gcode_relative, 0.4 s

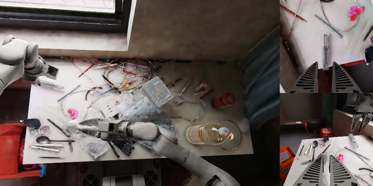R 370 196 105, 13 86 -50, 99 -14 1, 20. L 600 395 97, 4 17 -98, -97 25 1, 45. Camera 300 69 1020, 24 -15 -96, -4 -99 15

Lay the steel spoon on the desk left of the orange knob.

T1 G91 G1 X-17.6 Y43.1 Z-12.9 A-1.1 B0.0 C1.7 S20.0
T2 G91 G1 X0.0 Y0.0 Z0.0 A0.0 B0.0 C0.0 S45.9
